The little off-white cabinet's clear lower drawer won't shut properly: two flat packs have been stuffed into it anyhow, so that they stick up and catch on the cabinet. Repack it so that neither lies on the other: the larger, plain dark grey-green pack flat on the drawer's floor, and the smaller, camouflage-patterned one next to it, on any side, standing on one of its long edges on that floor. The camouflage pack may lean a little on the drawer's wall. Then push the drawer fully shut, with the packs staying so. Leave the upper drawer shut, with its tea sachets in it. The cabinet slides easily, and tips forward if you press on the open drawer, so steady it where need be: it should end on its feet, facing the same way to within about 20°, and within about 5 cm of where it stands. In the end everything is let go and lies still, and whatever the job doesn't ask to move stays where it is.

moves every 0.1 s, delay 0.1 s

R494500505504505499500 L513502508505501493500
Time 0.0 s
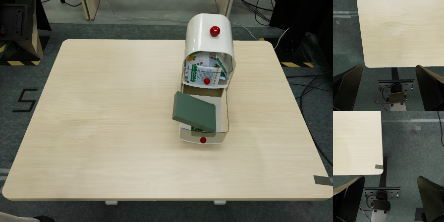C553 R612570325502589546600498498087 L437568327502586550600500497087

R487500509509509497500 L525503516509501486500
R474504507509509498500 L534508517510501481489
R466502502511509499500 L539507516511502478489
R465501500511509500500 L541505513512502478493
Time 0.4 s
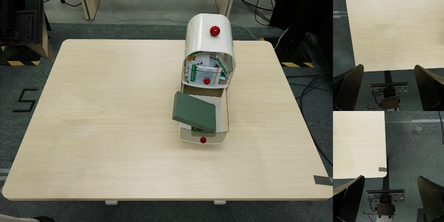C553 R606574326504588547600497497087 L442574330510586551599489498080

R464503499510509500494 L541505513511502478493
R465504500509509501494 L541505512510502479494
R464505501509509501500 L540504513510503479500
R477501501508509501500 L531499511509502483500
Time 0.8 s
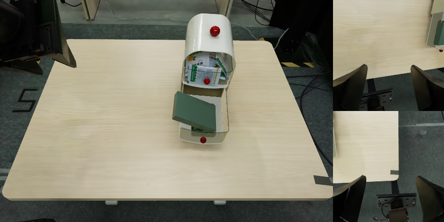C553 R593577325505586550600497496082 L450580331524581554596473498071

R477502501508508501500 L530498510509502484493
R474504501507508501500 L531498510510502483493
R466508499507506501500 L535502507509503482495
R472506501506506501500 L530498507508503484500
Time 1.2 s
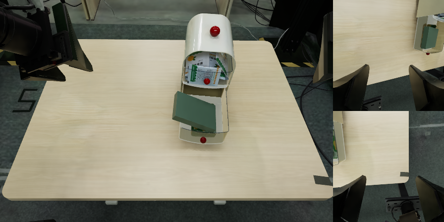C553 R581581324506585553600497493082 L459586333536575556591458498065

R473507502506507501495 L530497509509503483493
R471508502506507500495 L532497510510503482493
R463512500506506500500 L535501508509504481500
R473510502505506500500 L530495507509504484500
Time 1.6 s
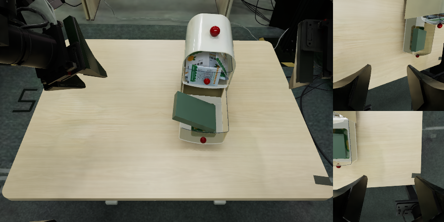C553 R570584323505583556600498493078 L466591334546568557584446497059

R473508503505507500500 L529493508510503483493
R471507503506507501500 L531493508511503482493
R462508501507505501500 L535497507510504481500
R471503502507505501500 L529492507509504484500
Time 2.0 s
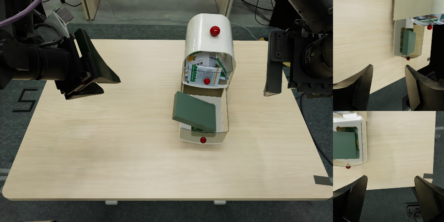C553 R559588322506582557600498492078 L473596335555560558576435496052

R473504503507506501495 L528492509510504483493
R471505503506506501495 L529494509510503482493
R462507501506505501500 L534502507509504480500
R470502503506505501500 L528496506508504484500
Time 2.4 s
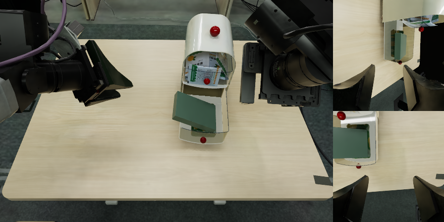C553 R548593320507581559600498492074 L480601336563550559566425494046

R470499503507505502500 L528497505507504484493
R470498503508504502500 L529501503506504484493
R466500502507503502500 L531509498504505483500
R474500502506503501500 L525505498503505486500
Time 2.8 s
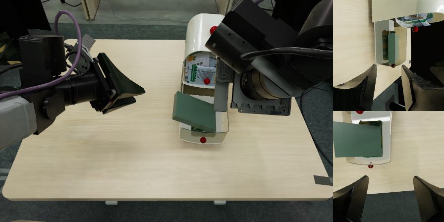C553 R539596319507579560600498491074 L486605336569542560557418492040

R482497503506503501500 L519499500504504488500
R488493504506503501500 L516495500505504491500
R489492504505503501500 L515499497503504492500
R490494504505502501500 L514502495501504493500
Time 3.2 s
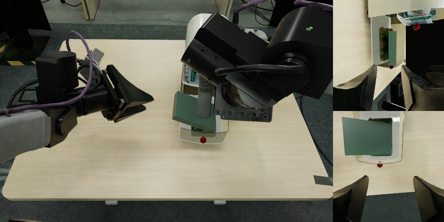C553 R532598318507578562600499491074 L492612335573536558548412494040

R492495503504502500500 L512501495501504494500
R493495503504502499500 L511499495501504495500
R494495503504502499500 L511498495502504496500
R499496501502501498500 L508497497502503497500
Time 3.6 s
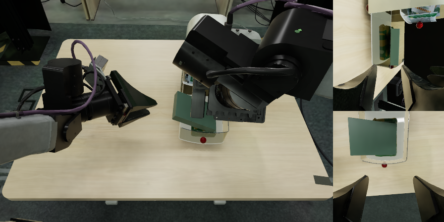C553 R529599318506578562600499491074 L493614334574535557545411496040

R504496499 L505497499502502498500
R506496498500501497500 L502496501502501499500
R506496498 L502496500
R506496498 L502496500
R505495499 L502496500
R505495499 L502496500
R504495499 L502496500
R505495499 L502496500
R505495499 L502496501
R505495499 L502497500
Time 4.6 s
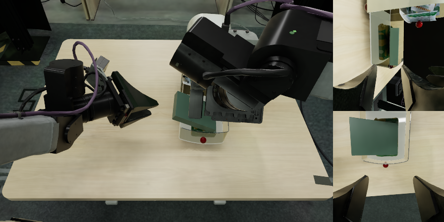C553 R528599319506578562600499491074 L494614334575534556544410496040

R504495499 L502498500
R505495499 L502498499
R504496499 L502499499
R504497499 L502499499
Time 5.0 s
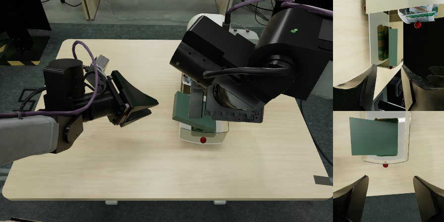C553 R528599318506578562600499491074 L494614334575534557544410495040

R504497499 L502499499
R504497499 L502499499
R504497499 L502499499
R504497499 L502499499
R504497499 L502499499
R503497500 L502499499
R502498500
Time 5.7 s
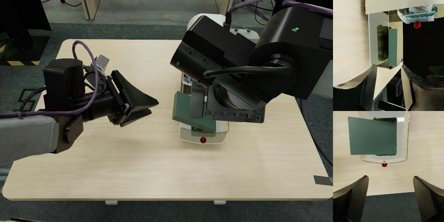C553 R529598318507578562600499490074 L494614334575533557544410495040

hold
hold
hold
hold
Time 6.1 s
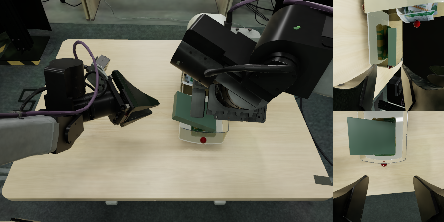C553 R529598318508578562599498490074 L495614334576533556544410494040

L511498502499503496500
L522496503497507492500
L529499504495508492500
L529497507496508493500
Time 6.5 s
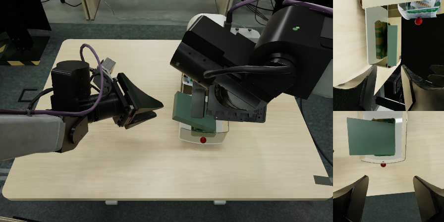C553 R530598318508578562599498490074 L499616333579533551540409497040

L525494511498506495500
L521495512499505496500
L518497512500504498500
L517499511500504499500
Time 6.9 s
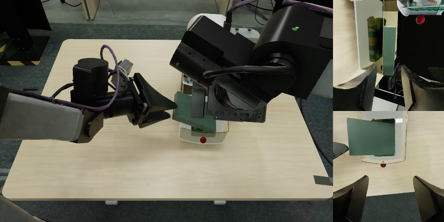C553 R530598318508578563599497490074 L507618334584532543536407499040

L516499511500504499500
L515499512500503499500
L510498510
L505496507
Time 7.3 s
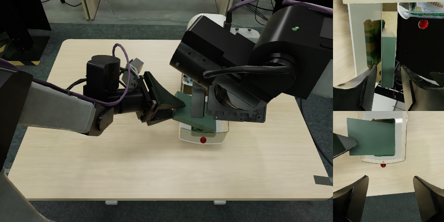C553 R530598318508578563599497490074 L512619336586533539536407499040

L499497506501499501500
L497499507501498502500
L497499507501498502460
L497499507501498502460
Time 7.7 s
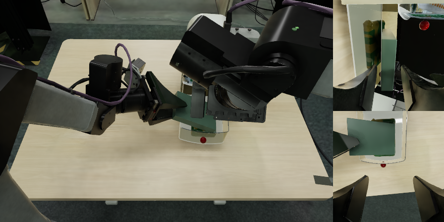C553 R530598318508578563599497490074 L512619336586533538536407500030

L497499506501498502479
L497499506501498502487
L497499507501498501487
L497499507501498502487
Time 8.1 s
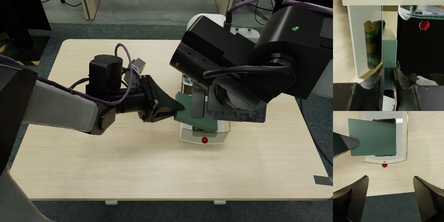C553 R530598318508578563599497490074 L512619336586533538536407500013

L497491506503498501490
L497483506505498500490
L497485506504498500490
L497487507504498500490
L497489506503498501490
L497490506503498501490
L497490506503498501490
L497490506503498501490
L497490506503498501490
L497490506503498501490
L497491506503498501490
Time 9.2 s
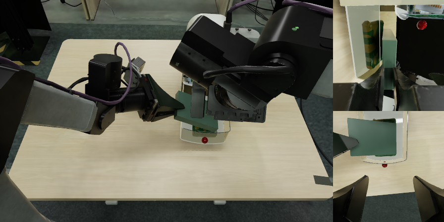C553 R530598318508578563599497490074 L512618336586532539536407499013

L497494506502498501490
L498498504
L498501503
L498501503
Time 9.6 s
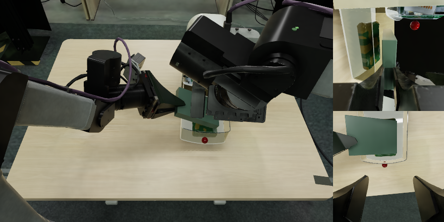C553 R530598318508578563599497490074 L513616337587531539535407497013

L498500504
L498500504
L498500503
L498500503
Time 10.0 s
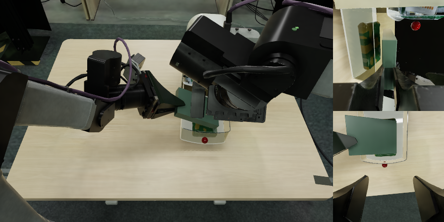C553 R530598318508578563599497490074 L512616337586532539536407497013

L498500503
L498500503
L498500503
L499500503
L499500503
L499500502
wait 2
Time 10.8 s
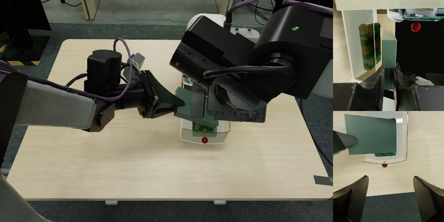C553 R529598318508578563599497490074 L512616337586532540536407497013

L488494500503496500490
L477487499505493500490
L464485497507489502490
L457491493506487504490
L468503492502491504490
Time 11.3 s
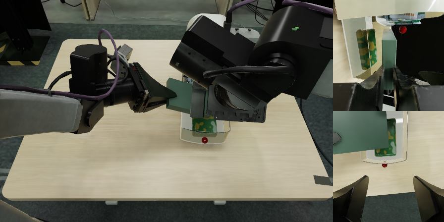C553 R529598318508578563599497490074 L505609339583527549536407491013

L471505491505492507490
L470504491509493510490
L468501489513493514490
L469498490516494516490
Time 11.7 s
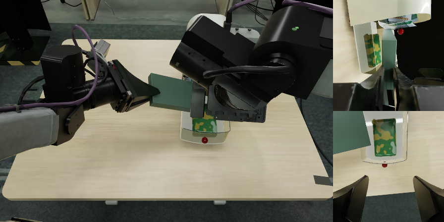C553 R529598318508578563599497490074 L495604338576525560542411485013

L474503490516496518490
L475510489514496519490
L476513490513497520490
L477513490513498520490
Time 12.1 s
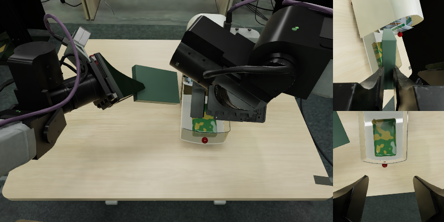C553 R529598318508578563599497490074 L487597335570522569556424467013

L479512492513499521490
L481513492512499522490
L485512493512501523490
L487510493512501523490
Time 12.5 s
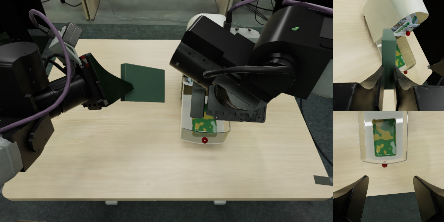C553 R529598318508578563599497490074 L482595333565521573569443455013

R489504510503497507500 L489510494512502523490
R478508520506495513500 L491507495512503522490
R477510522507494514500 L494507497509503518490
R482515524507494513505 L495506497509504519490
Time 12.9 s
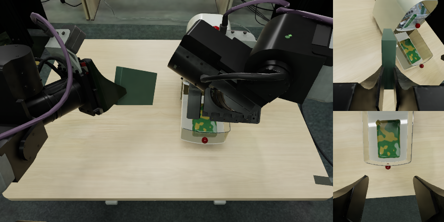C553 R527601320505577564600500492074 L479595331562523575577465447013

R488517528508495513505 L496504497510505520490
R493524527506495511506 L497501497512507523490
R495525526505496509500 L497500497512507524490
R494521523505496508500 L498501497512508525490
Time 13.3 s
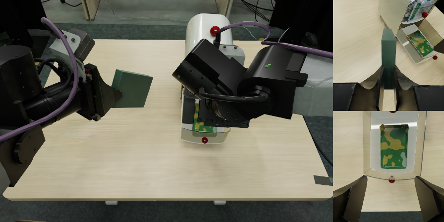C553 R526611325501576566600504495078 L477596330561527575579483442013

R494520520504497507500 L498503497511509525490
R496522516502498504500 L498505498510510525490
R498524514500499502500 L499506498509510525490
R498523514 L501507498508511526490
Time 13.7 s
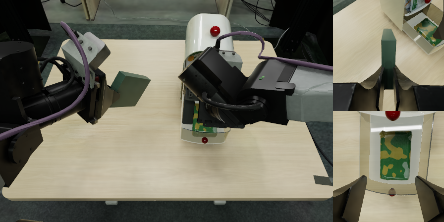C553 R526618330497574567600507496080 L477595328560532573574512433013

R499521513499499500500 L501509499507512526490
R498518513499500500500 L501509500507512526490
R498517512499500500500 L501512501506513526490
R497511511 L501512500505514525490
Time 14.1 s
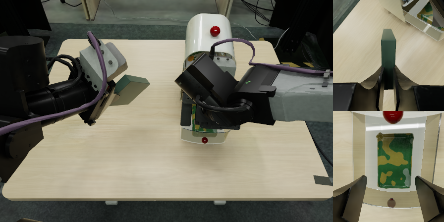C553 R527625332500575566600504495080 L477595328560540569560535428013

R496503510 L502511501505514525490
R499498507501500502500 L502511501505515525490
R502497505501500501500 L503511501504516525490
R502497505 L503512502504516525490
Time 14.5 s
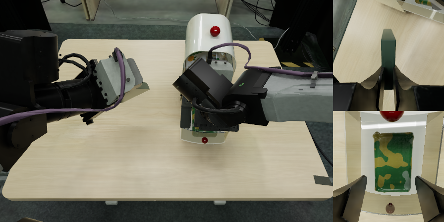C553 R527628332502576565600502495080 L478597328559549564539552424013

R502497505 L503512502503516525490
R502497505 L503512502503516524490
R502497505 L503511502503516524490
R502497504 L504510502503514521490
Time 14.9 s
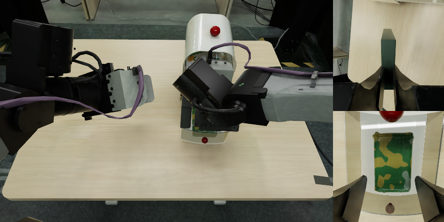C553 R527628333502576565600502495080 L479598328557559558514562423013

R501498503 L506509503502513518490
R499497502 L506506503501509511490
R499498502 L505503504501506505490
R499498502 L504504502500503502490
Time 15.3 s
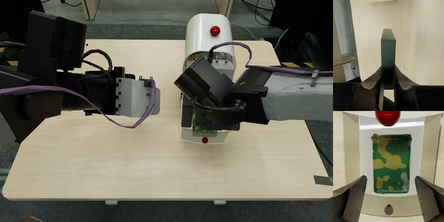C553 R528628333502576565600502494080 L481598329554564554496566425013

R499498502 L504504501
R499498502 L504505501
R499498502 L504505501
R499498501 L504505501
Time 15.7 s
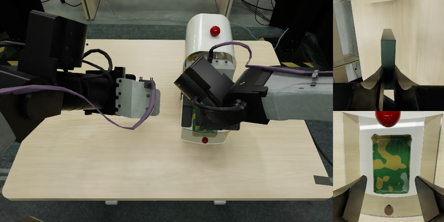C553 R528628333502576565600502494080 L481598329554564554495567426013

R499498500 L504505501
L504505501
L503505501
L502503501
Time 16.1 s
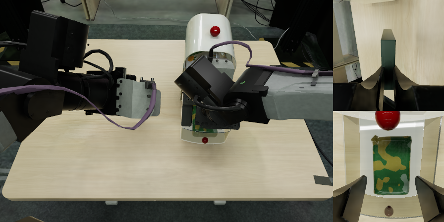C553 R528627334502576565600502494080 L481598329554565553494566425013

L501501501
hold
hold
hold
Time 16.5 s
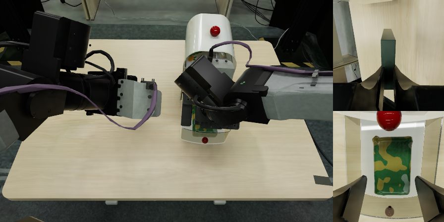C553 R527628334502576565600502495080 L481599329554565553494566425013

hold
R500498500
hold
hold
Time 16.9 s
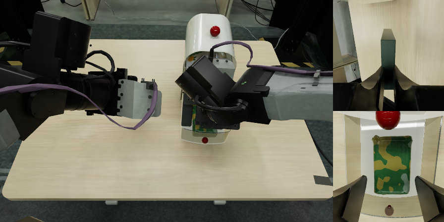C553 R528627334501576565600503495080 L481599329554566553494566425013

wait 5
R500504503500501499500
R500507505499502498500
R501511507499502498492
R501515509498503497492
R500518509498502496491
R498520508497502496495
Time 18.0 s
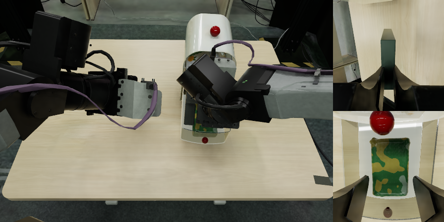C553 R529628335503576565600502493072 L481599329554566553494566425013

R497517508498502497495
R497514508498502497500
R497511507499501498500
R497509505
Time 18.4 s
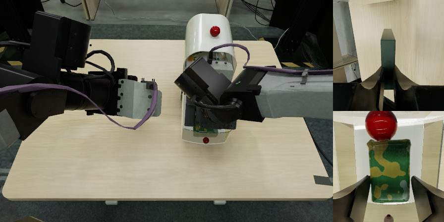C553 R529631336505577564600500492067 L481599329554566553494566425012

R497508503
R497508501
R497508501499500498460
R497507502499500498460
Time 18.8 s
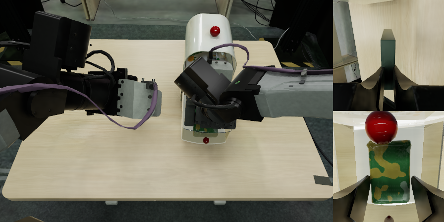C553 R529631336505577564600500492060 L481599329554566553494566425012

R497508502499500498460
R497508501499500498460
R497507502499500498460
R501498496498501496490
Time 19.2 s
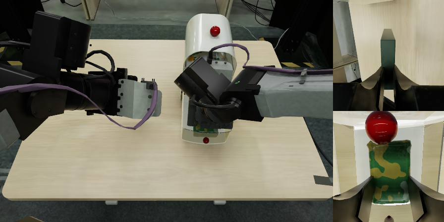C553 R529631336505577564600500492053 L481599329554566553494566425012

R505488491497501494490
R506478490497501494490
R506469491498502495490
R502458494501500497490
R498451496503498498490
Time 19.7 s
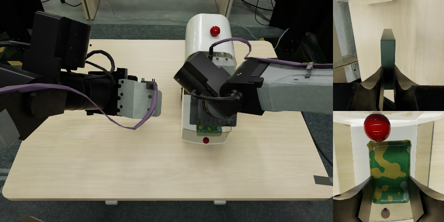C553 R530627335508579561600496492053 L481599329554565553494566425012

R498448493508494499490
R499449488511490500490
R513459480513487497490 L506497504502497500490
R525471476513486494490 L511494508503494500490
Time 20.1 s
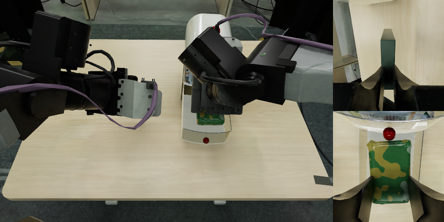C553 R529611333500574567600501498053 L482599329554565553493566425012

R528482478512487492490 L512492511504492500490
R530487488513490492490 L515493510503490500490
R532488496514493493490 L519494507502490500490
R538490499515495493490 L525496504501492500490
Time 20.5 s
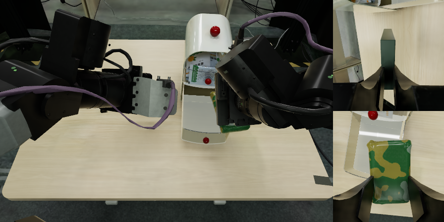C553 R538606325495569573599497510053 L488597330555564554493568427012

R529489503513497494490 L517497504501491500490
R531489504513498494490 L518497504502491500490
R534490504514497494490 L522497504502491500490
R542492501514497493490 L529496503502493500490
